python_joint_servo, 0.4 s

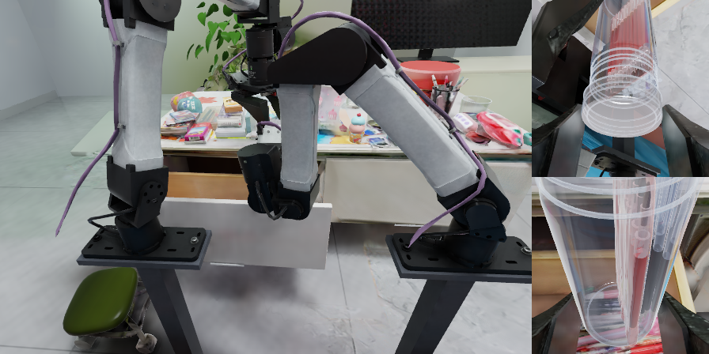R joints 71 138 46 80 75 10, 278 51 456, 100 -7 -5, -7 -100 1, 51. L joints -31 108 92 -74 0 -79, 280 50 580, 0 -1 -100, 75 -66 0, 54. Camera -320 11 819, 84 9 -54, 8 -100 -4
right.servo_j([1.241, 2.408, 0.808, 1.399, 1.306, 0.177])
right.gripper.move(0.051)
left.servo_j([-0.541, 1.894, 1.605, -1.286, 0.008, -1.386])
left.gripper.move(0.054)

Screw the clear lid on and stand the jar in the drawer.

right.gripper.move(0.036)
left.servo_j([-0.537, 1.923, 1.557, -1.225, 0.017, -1.371])
left.gripper.move(0.042)
